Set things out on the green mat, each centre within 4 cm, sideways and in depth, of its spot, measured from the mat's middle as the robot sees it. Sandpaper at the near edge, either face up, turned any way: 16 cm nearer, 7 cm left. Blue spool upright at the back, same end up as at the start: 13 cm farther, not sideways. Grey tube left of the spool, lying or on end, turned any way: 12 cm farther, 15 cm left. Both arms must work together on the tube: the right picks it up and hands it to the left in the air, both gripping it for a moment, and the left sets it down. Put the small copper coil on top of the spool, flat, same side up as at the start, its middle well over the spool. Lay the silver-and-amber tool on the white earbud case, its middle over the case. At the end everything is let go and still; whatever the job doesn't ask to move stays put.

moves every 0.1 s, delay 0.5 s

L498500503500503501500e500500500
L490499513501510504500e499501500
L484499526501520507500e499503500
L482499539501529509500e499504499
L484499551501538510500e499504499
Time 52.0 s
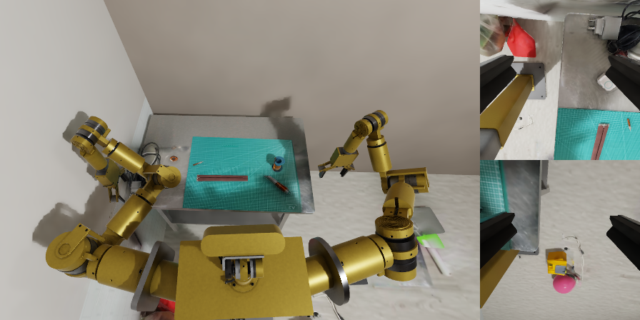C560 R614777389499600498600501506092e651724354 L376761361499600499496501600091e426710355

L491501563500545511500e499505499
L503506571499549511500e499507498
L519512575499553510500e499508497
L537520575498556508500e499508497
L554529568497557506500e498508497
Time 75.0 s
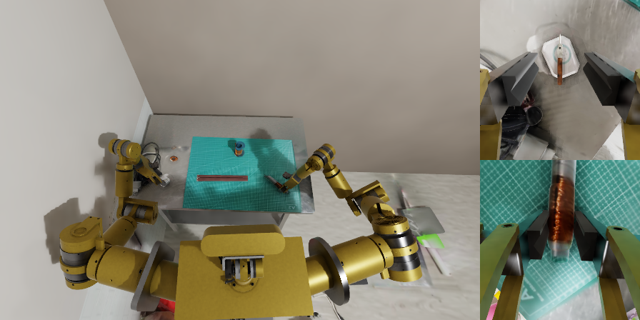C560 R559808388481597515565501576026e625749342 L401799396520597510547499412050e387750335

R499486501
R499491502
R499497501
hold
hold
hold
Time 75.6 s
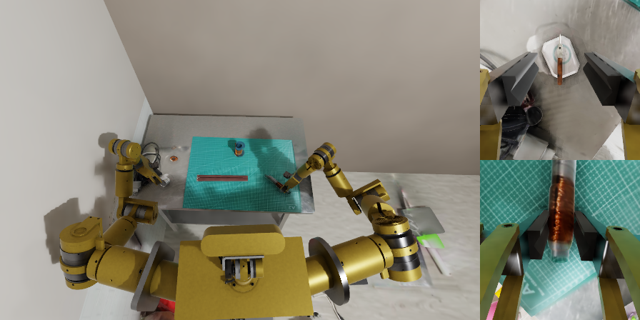C560 R560805387482597515565501576026e625748343 L401799396520597510547499412050e387750335

R495499501500499500490e497499501
R482498502499494501490e487497505
R464496504499487502490e475494510
R449493503498481503490e464489514
R438489501498476503490e455483517
R432486499500474502490e450478517
R431484495501472502490e449474515
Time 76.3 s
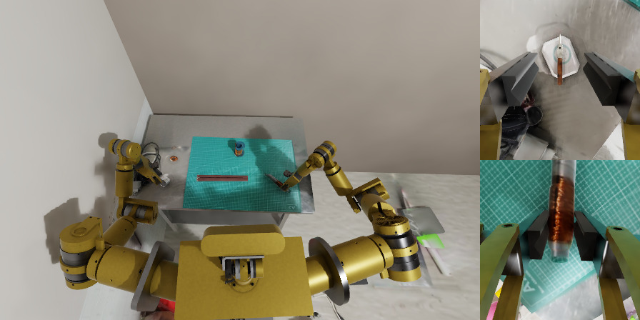C560 R557804388481597513562501578026e621746345 L401799396520597510547499412050e387750335

R434482490501471501490e450471513
R444484488502474500490e454470509
R454485489503477499490e462473505
R466489490502482499490e469477503
R480492494501490499490e482486501
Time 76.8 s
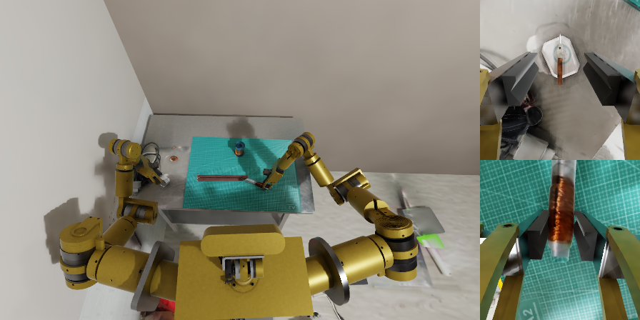C560 R530800387475597502526504596026e604740351 L401799396520597510547499412050e387750335

R492496497501497500490e493494500
R497498499
hold
hold
hold
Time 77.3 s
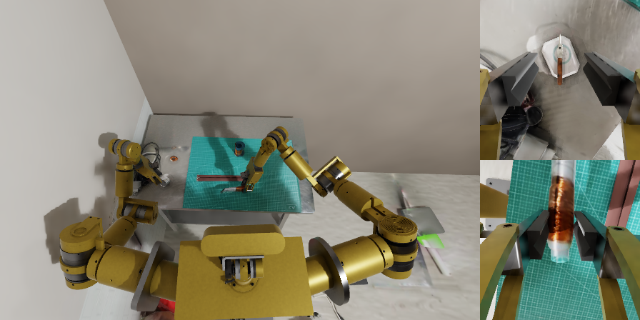C560 R507794381476597495484501599026e584727354 L401799396520597510547499412050e387750335

L519498503501502498500e506500500
L568489505505507494500e521501498
L626476497508512488500e539501495
L666464475508517482500e551500491
L603476477504512488500e532500494
L596472463502512488500e531498493
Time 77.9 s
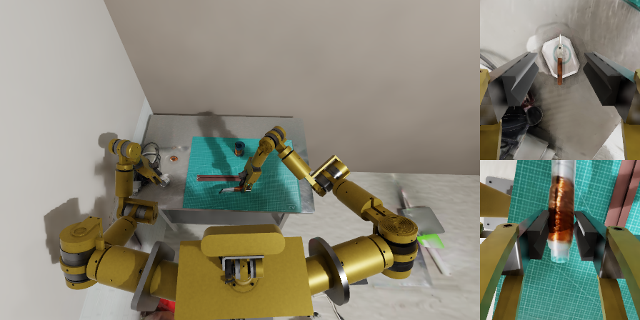C560 R505793381476597496482500598026e582726354 L402799396521597510547499412050e389750335

L618459445501514484500e537496490
L591467448500512488500e531496491
L535487477500505496500e513498496
L507498495
hold
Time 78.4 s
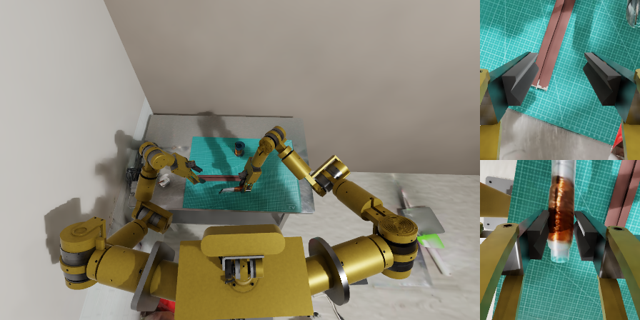C560 R505793381476597496482500598026e582726354 L466784390547587514528501404051e406749333

hold
hold
L502511500e497505495
L505535500500501500500e491515484
L504555497e487522475
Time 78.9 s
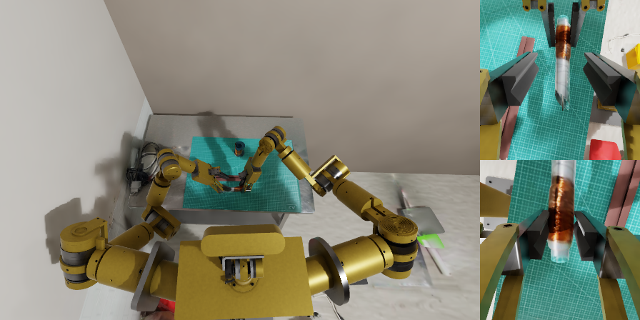C560 R505793381476597496482500598026e582726354 L490775378557582510517499402051e414749330

L501549494499501501500e489518477
L498525494e495509489
L498507497
hold
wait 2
L500500500500500500460
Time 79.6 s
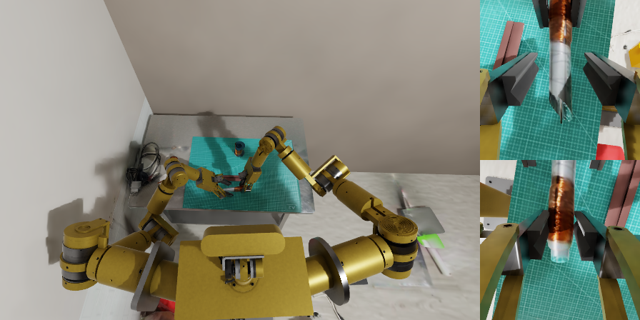C560 R505793381476597496482500598026e582726354 L492794377557582508516499401051e411755323

L500500500500500500460
L500500500500500500471
L501500500500500500484
L501500500500500500485
L500500500500500500485
hold
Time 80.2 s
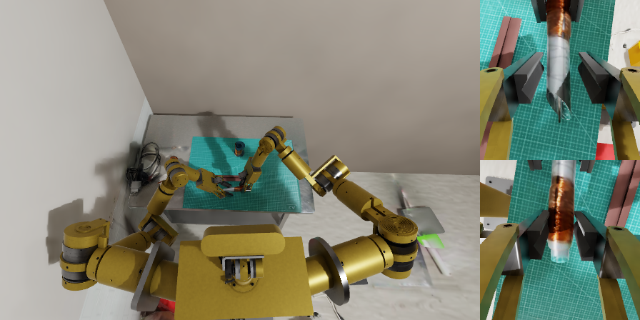C560 R505793380476597495482500598026e582726354 L491794377557582509516499401026e410756322

hold
hold
hold
R500500500500500500537
R501500500500500500537
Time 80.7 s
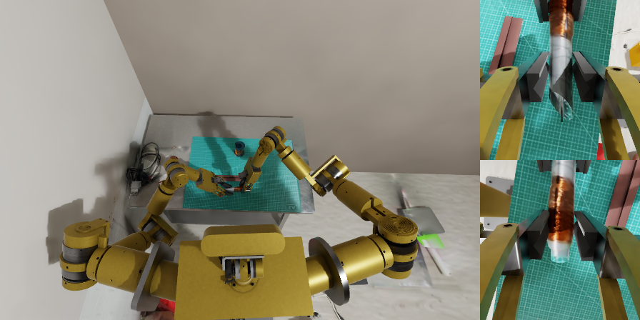C560 R505793380476597495482500598026e582726354 L491794377557582509516499401026e410756322

R500500500500500500529
R500500500500500500510
hold
hold
hold
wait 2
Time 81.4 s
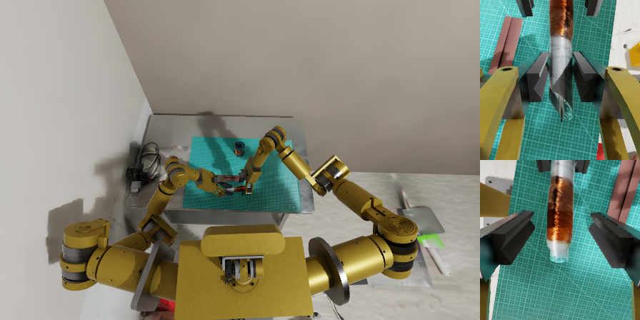C560 R505793381476597496482500598061e583726354 L491794377557582509516499401026e410756322

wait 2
R508496502499500500500e505499503
R529484506497501502500e523502508
R556472511498502503500e545505513
R578466512e561504514
R589467509e565501511
R581474506503500499500e557499506
R555485503503500498500e538499502
R524495502e516499501
R505500502
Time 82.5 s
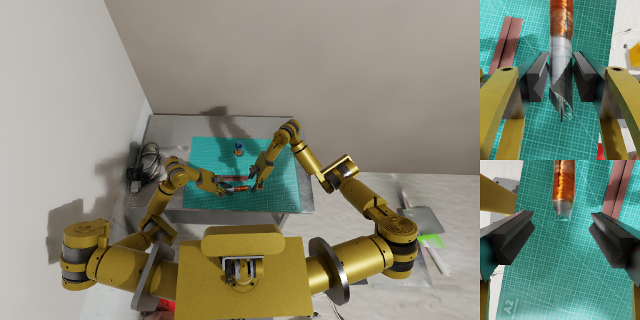C560 R521784382473596492483503598061e594727358 L491794377557582509516499401026e410756322

hold
hold
hold
L497499510500498500490e500499502
L489499537501493500490e501494509
